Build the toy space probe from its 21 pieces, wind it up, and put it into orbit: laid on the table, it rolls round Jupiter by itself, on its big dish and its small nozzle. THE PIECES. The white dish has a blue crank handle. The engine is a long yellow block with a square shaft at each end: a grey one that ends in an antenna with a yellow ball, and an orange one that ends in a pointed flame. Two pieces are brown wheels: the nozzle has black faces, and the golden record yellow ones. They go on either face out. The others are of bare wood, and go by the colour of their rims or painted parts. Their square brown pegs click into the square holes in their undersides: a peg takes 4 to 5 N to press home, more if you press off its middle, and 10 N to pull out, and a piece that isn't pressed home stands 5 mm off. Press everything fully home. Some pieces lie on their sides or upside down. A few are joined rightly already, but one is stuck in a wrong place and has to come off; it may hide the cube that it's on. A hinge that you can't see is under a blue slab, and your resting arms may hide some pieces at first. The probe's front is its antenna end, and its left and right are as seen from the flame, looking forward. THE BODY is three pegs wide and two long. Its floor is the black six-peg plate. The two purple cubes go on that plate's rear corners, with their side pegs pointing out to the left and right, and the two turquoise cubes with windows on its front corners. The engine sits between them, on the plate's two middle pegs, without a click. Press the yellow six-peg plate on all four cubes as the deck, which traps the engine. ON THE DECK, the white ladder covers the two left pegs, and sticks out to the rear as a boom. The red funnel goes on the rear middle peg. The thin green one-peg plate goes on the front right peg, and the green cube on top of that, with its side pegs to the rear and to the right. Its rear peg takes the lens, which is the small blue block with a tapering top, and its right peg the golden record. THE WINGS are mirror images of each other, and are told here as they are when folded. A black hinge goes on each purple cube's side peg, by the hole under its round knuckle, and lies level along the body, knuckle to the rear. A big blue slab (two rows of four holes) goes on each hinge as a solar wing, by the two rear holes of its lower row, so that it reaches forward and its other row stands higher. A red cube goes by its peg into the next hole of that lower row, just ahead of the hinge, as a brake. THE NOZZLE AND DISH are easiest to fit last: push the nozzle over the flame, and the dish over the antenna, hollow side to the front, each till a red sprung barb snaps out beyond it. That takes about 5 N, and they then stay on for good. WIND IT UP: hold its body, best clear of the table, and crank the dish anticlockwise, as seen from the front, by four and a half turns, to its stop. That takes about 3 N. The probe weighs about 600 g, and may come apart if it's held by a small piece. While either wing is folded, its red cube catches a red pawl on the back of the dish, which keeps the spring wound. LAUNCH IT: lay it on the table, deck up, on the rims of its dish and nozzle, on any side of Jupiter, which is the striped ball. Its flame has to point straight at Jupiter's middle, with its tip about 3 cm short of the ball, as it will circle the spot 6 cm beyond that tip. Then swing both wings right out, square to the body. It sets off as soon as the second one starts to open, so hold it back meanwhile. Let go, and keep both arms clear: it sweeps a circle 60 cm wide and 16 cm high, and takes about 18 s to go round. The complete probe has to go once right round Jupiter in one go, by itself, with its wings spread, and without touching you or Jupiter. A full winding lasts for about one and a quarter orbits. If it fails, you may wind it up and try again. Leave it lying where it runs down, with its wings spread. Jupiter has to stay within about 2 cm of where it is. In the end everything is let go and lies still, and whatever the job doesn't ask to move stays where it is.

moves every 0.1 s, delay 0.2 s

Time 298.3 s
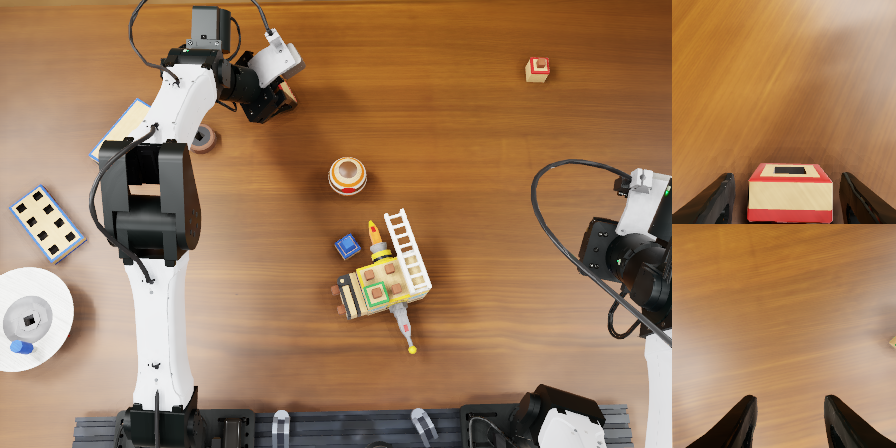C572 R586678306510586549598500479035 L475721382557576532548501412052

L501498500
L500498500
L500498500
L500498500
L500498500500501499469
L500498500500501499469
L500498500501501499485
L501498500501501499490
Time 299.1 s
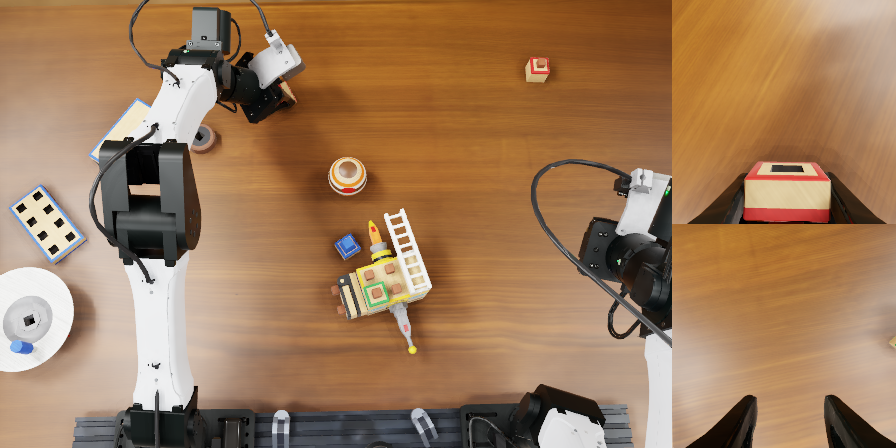C572 R586678306510586549598500479035 L475721382557576532548501412031

L501498500500501499490
L501498500500500499490
L501498500
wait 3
R498502513502496494500 L500484500
R497504526505492488500 L500469499501500500490
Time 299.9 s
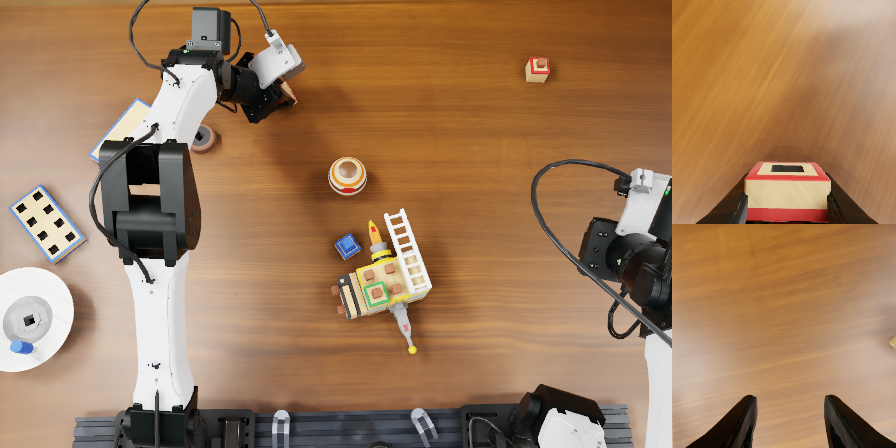C572 R586678306510586549598500479035 L475720382557576531548500412031

R493508533505490483500 L506460495498497499490
R491512532504490481500 L512451494496493498490
R488511531505491480500 L519451489492489497490
R486509530506491479500 L523457483488486496490
R482507529507492479500 L523464480485484497490
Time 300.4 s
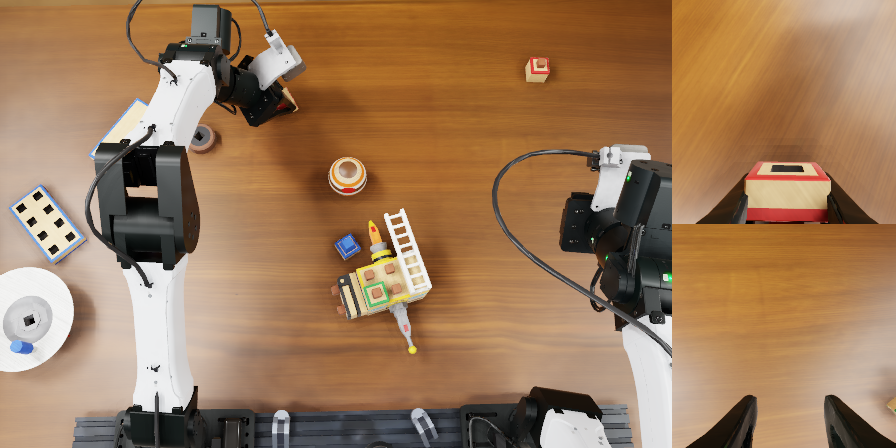C572 R581678321517575564599485491035 L478714375558578524551488415031

R479506527507493479500 L520473476482482497490
R487506515503496484500 L512483484486486499490
R485505512504497485500 L510485484486486500490
R478501515509497485500 L510483482486485500490
R479502512507497487500 L508481487490487501490
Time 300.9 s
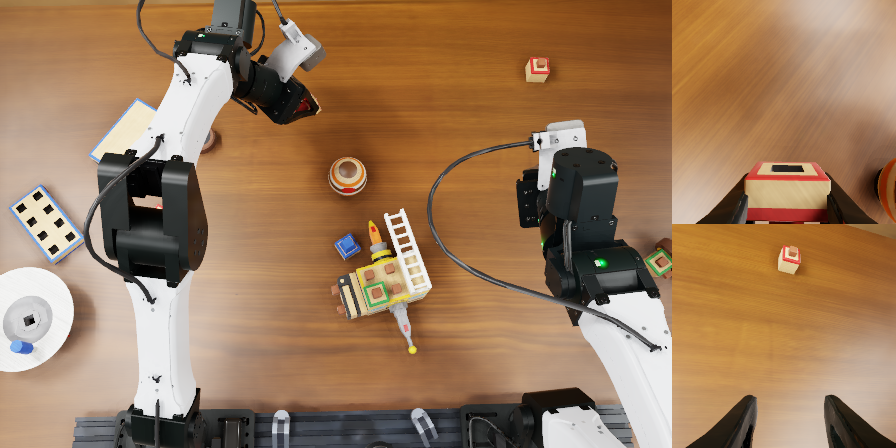C572 R572679332523561576594466498035 L487705367559579516562469428031

R477505506505498487500 L510478485490487501490
R473501507509498487500 L510479482489486501490
R473501506508497488500 L508483483489487502490
R473504500507499488500 L508483482489487502490
R469502497509499489500 L508483481488487503490
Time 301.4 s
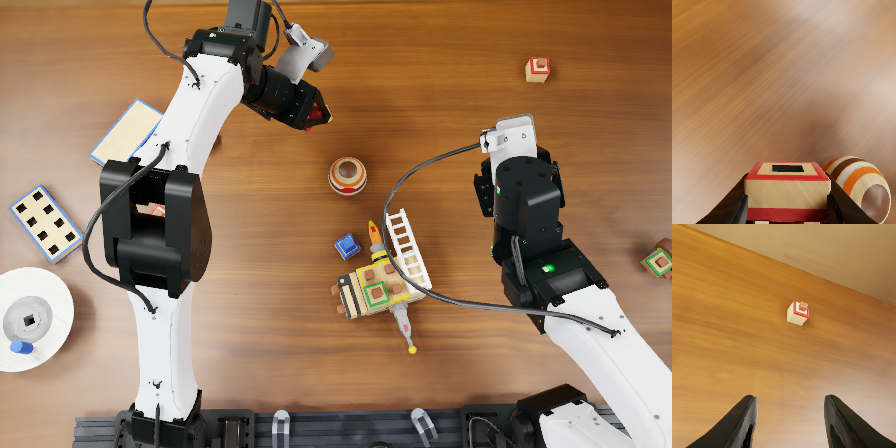C572 R558676338522543588590456500035 L492700360558580511570457443031

R467501496510499490500 L507483480488487503490
R469502490509500491495 L507482480489487503490
R468503486509500491495 L506483479489487503490
R467502484509500492500 L505483478489487504490
R468504481508501493500 L505484477489486504490
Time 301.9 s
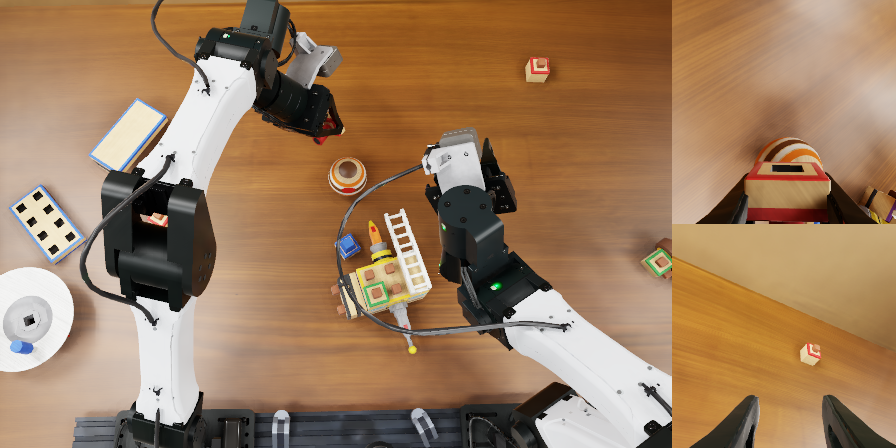C572 R542674337518524595587451496031 L496695352557582505576449460031

R469505478508502494500 L504485477488486504490
R470506476508502495500 L504485476488486505490
R471508475506502495500 L503485477489486505490
R471511475504501494500 L503486477489486505490
R470510475503501495500 L502486477489486505490
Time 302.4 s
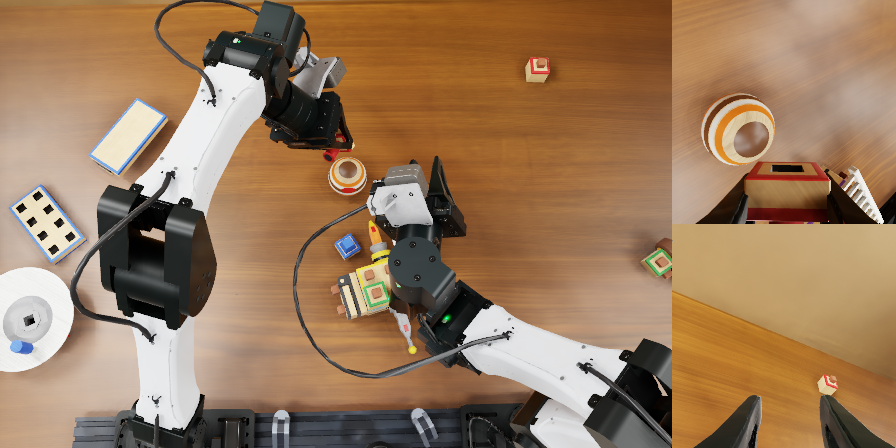C572 R526673328513508599587452493031 L500690342555583498582446481031

R468513478502500494500 L499490485493490505490
R466513482501500494500 L498494493496493505490
R463512486501499495500 L496498498499496504490
R461508488502499497500 L496498500501497504490
R464506489502499498500 L496498500501498503490
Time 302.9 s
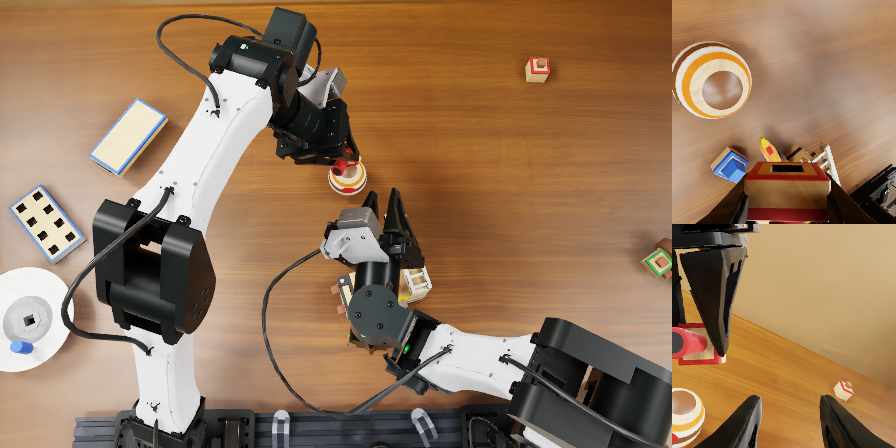C572 R512678320509504600585448494031 L501687336554584494584446495031

R469507490 L496498500501498503490
R474506492501499498500 L497497500502499503490
R478504494 L498497499
R484503500 L499498499
R488500504
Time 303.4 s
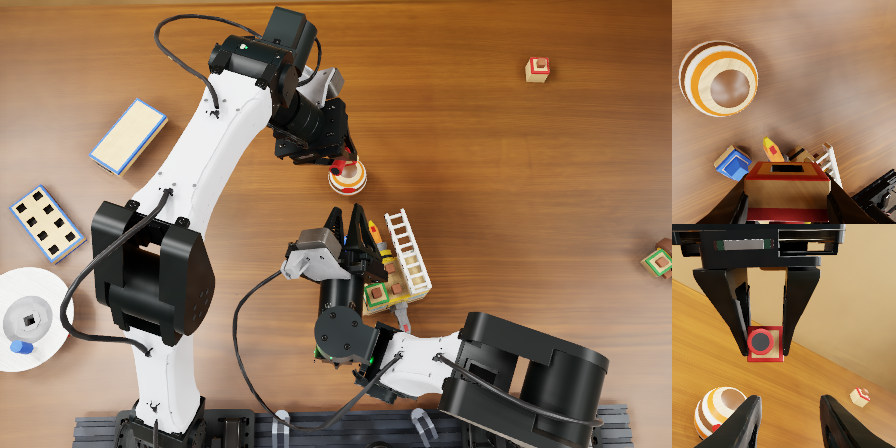C572 R501682316506501600585447496031 L501686337552586496585448496031

R491498507 L500502500
R491499508
R491500510
R491501512
R490500510
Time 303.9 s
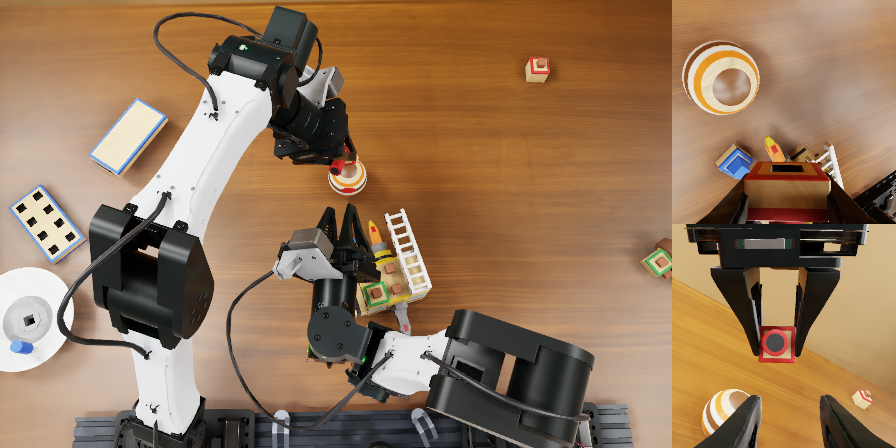C572 R500682317507501600585447495031 L500686336551586497586449495031

R490500507
R490500504
R490500503
R490500503
R491500503
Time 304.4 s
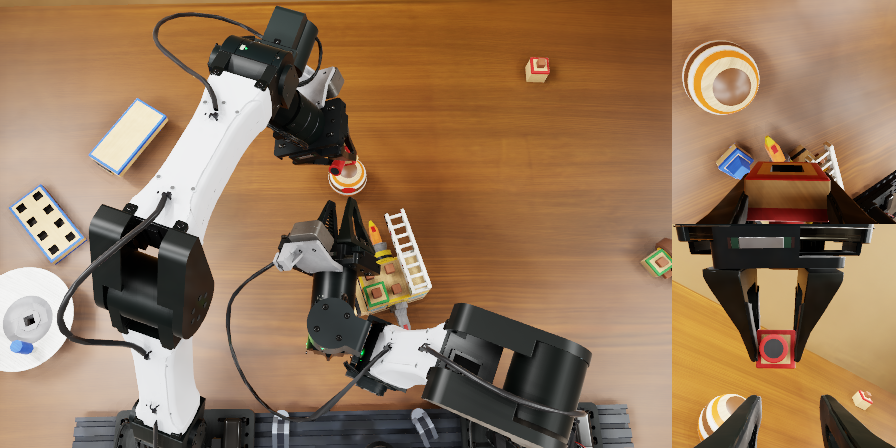C572 R500682319507501600585447494031 L500686336551586497586449495031

R493501503
R496501502
R498501501
hold
hold
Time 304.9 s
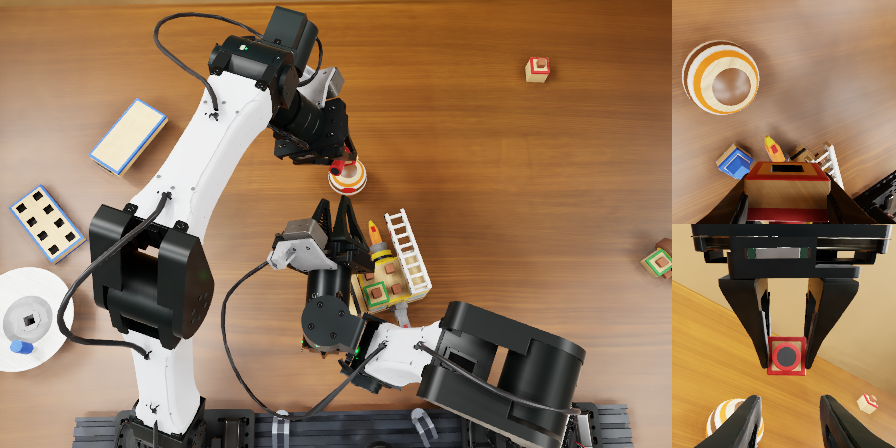C572 R498682320506501600585447496031 L501686336551586497586449495031

hold
R499501493501500500509
R499501487502499501509
R499502483502499500505
R500504485
R504506492499501497500
R507506499499502497500
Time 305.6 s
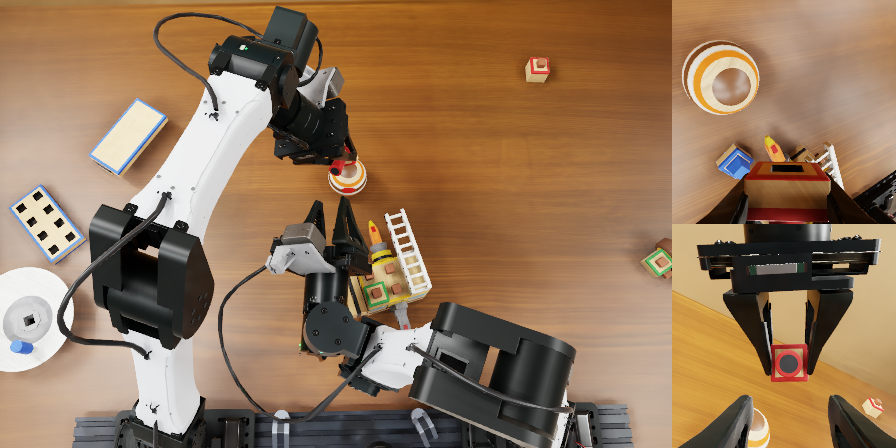C572 R496681318504498600587450496039 L501686336551586497586449495031

R507505502
R506505503
R506504506
R505504506
R503503503
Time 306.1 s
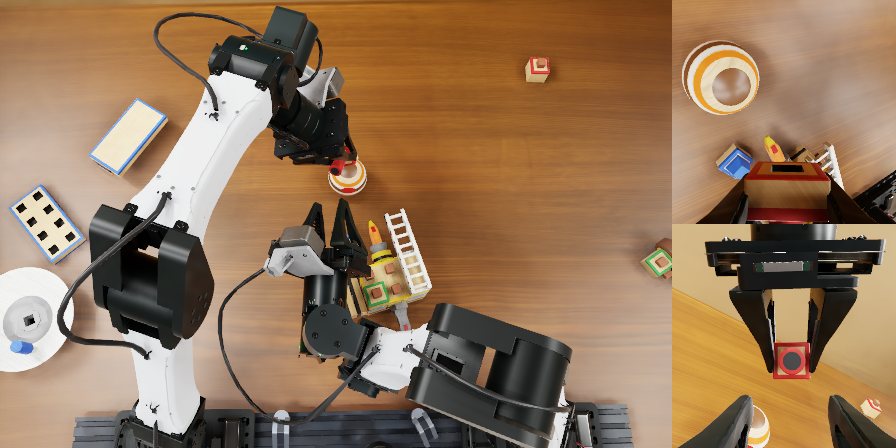C572 R497681319505499600586449495039 L501686336551586497586449495031

R501502501
hold
hold
hold
hold
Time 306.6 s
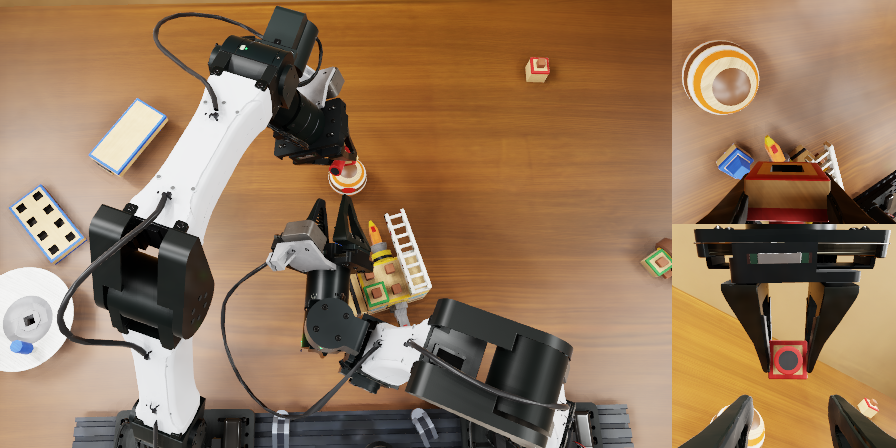C572 R497682320505499600585448495039 L501686336551586497586449495031

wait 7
R502501508
R503502516
R501501515
R498499514
R495496514
R495495514
R495494513501499503500
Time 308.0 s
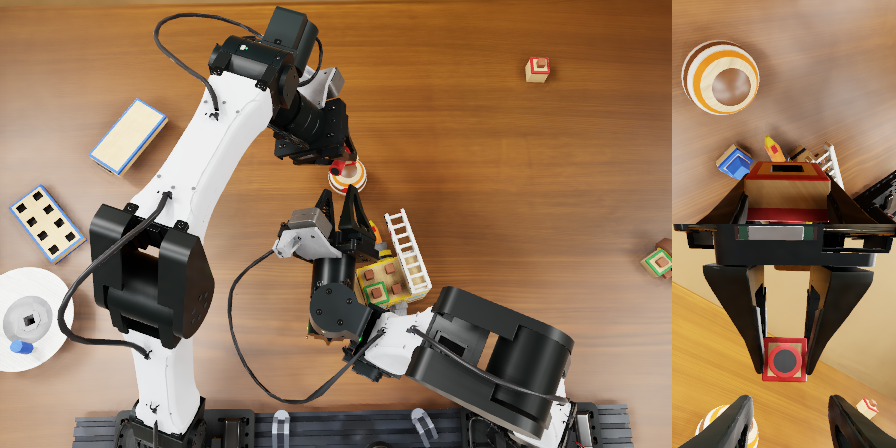C572 R500684325506500600584446495039 L501686336551586497586449495031

R494495511
R494494511501499503500
R494494510501499503500
R495494510501499502500
R495493510502499503500
